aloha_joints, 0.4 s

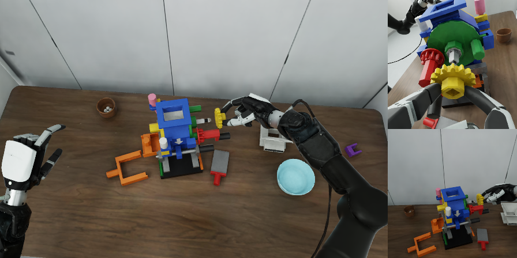R joints -71 -48 69 20 61 26 18, 540 -105 193, -36 85 -39, 92 25 -30, 27, tips -4 132 180, -6 177 177, -16 123 108, -30 128 112, -51 130 118. L joints 4 41 12 -26 34 -3 4, 406 320 247, 66 -46 -59, 54 -26 80, 68, tips 53 118 170, 49 205 164, 39 129 100, 54 131 101, 76 130 103. Camera 102 -56 1005, 44 4 -90, 8 -100 0
[0.071, 0.722, 0.205, -0.460, 0.599, -0.052, 0.064, 0.69, 0.053, 0.118, 0.170, 0.049, 0.205, 0.164, 0.039, 0.129, 0.100, 0.054, 0.131, 0.101, 0.076, 0.130, 0.103, -1.239, -0.843, 1.207, 0.351, 1.069, 0.453, 0.322, 0.28, -0.004, 0.132, 0.180, -0.006, 0.177, 0.177, -0.016, 0.123, 0.108, -0.030, 0.128, 0.112, -0.051, 0.130, 0.118]

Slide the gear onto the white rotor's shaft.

[0.071, 0.722, 0.205, -0.460, 0.599, -0.052, 0.064, 0.75, 0.053, 0.118, 0.170, 0.049, 0.204, 0.164, 0.039, 0.129, 0.100, 0.054, 0.131, 0.101, 0.076, 0.130, 0.103, -1.294, -0.848, 1.326, 0.342, 1.158, 0.404, 0.275, 0.00, -0.004, 0.132, 0.180, -0.006, 0.176, 0.176, -0.016, 0.123, 0.108, -0.030, 0.128, 0.112, -0.051, 0.130, 0.118]
